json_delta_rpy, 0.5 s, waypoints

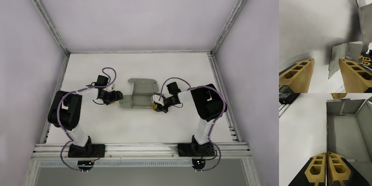R 260 -80 17, -6 78 -62, 100 3 -5, 1. L 312 152 36, 19 -49 -85, 8 -86 51, 59. Camera -157 11 955, 49 0 -87, -1 -100 0

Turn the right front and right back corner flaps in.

{"right": {"position": {"x": 3.3, "y": -1.2, "z": 2.0}, "rotation": {"roll": -0.1, "pitch": -1.5, "yaw": -0.5}, "grip": 0.00}, "left": {"position": {"x": -2.6, "y": -8.0, "z": -4.4}, "rotation": {"roll": -3.4, "pitch": -1.9, "yaw": -2.1}, "grip": 0.64}}
